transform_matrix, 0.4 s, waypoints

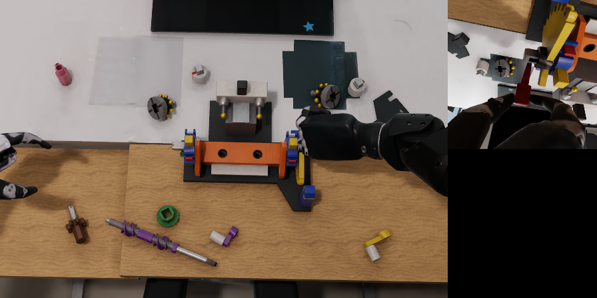R 530 -131 138, 60 9 -80, -25 96 -8, 16, tips 10 94 161, 10 136 176, -5 101 117, -19 108 113, -38 117 111. L 400 315 183, -7 -82 -57, 98 -17 13, 61, tips 9 92 160, 11 172 162, 26 112 111, 34 109 111, 57 108 108. Camera 119 -9 1117, 35 3 -94, 10 -100 0
right matrix: -0.761 -0.250 0.599 0.530 -0.250 0.965 0.085 -0.131 -0.599 -0.084 -0.796 0.138; gripper: 0.016; thumb: 0.010 0.094 0.161; index: 0.010 0.136 0.176; middle: -0.005 0.101 0.117; ring: -0.019 0.108 0.113; little: -0.038 0.117 0.111
left matrix: 0.205 0.977 -0.065 0.400 0.544 -0.169 -0.822 0.315 -0.814 0.133 -0.566 0.183; gripper: 0.061; thumb: 0.009 0.092 0.160; index: 0.011 0.172 0.162; middle: 0.026 0.112 0.111; ring: 0.034 0.109 0.111; little: 0.057 0.108 0.108

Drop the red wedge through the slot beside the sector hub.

right matrix: -0.777 -0.278 0.564 0.525 -0.238 0.960 0.146 -0.131 -0.583 -0.021 -0.813 0.142; gripper: 0.000
left matrix: 0.205 0.977 -0.064 0.400 0.544 -0.168 -0.822 0.315 -0.814 0.134 -0.566 0.183; gripper: 0.064; thumb: 0.009 0.093 0.160; index: 0.011 0.171 0.162; middle: 0.026 0.113 0.111
